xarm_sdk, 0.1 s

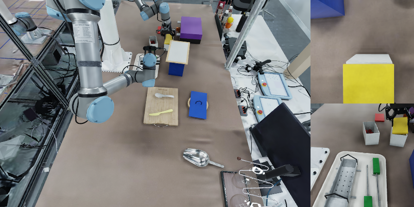R 323 -197 176, -7 70 -71, 100 9 -1, 45. L 461 256 90, 19 11 -97, -97 16 -17, 70. Camera 419 -1121 994, -3 57 -82, 100 7 1
right.set_servo_cartesian([322.8, -197.3, 176.1, -179.6, -44.7, 94.8])
right.set_gripper_position(438)
left.set_servo_cartesian([461.2, 256.5, 90.5, -170.0, 8.2, -98.2])
left.set_gripper_position(677)

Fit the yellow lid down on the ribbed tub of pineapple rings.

right.set_servo_cartesian([322.8, -197.6, 175.9, -179.6, -44.7, 94.8])
right.set_gripper_position(435)
left.set_servo_cartesian([458.9, 254.3, 86.7, -174.7, 8.3, -98.0])
left.set_gripper_position(288)
